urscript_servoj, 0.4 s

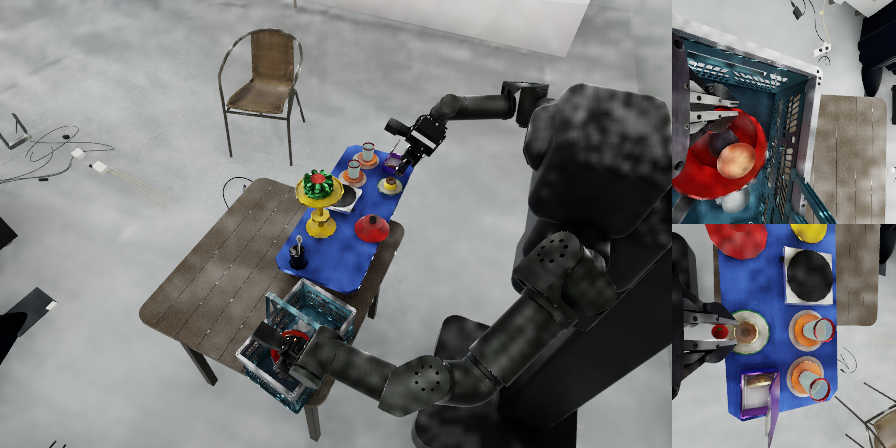R joints -31 -64 38 -102 -119 53 -57, 451 -337 234, 38 -3 -92, -5 -100 1, 20. L joints -42 49 -55 -64 72 46 8, 547 408 87, 46 -3 -89, -6 -100 1, 7. Camera 228 750 1192, 26 -60 -75, -92 -39 0
servoj([-0.5440, -1.1245, 0.6563, -1.7771, -2.0842, 0.9326, -0.9945]) # right
rq_move(208) # right
servoj([-0.7257, 0.8467, -0.9563, -1.1155, 1.2504, 0.8023, 0.1374]) # left
rq_move(239) # left

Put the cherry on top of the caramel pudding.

rq_move(255) # right
servoj([-0.7217, 0.8221, -0.9693, -1.0759, 1.2290, 0.7779, 0.1177]) # left
rq_move(255) # left
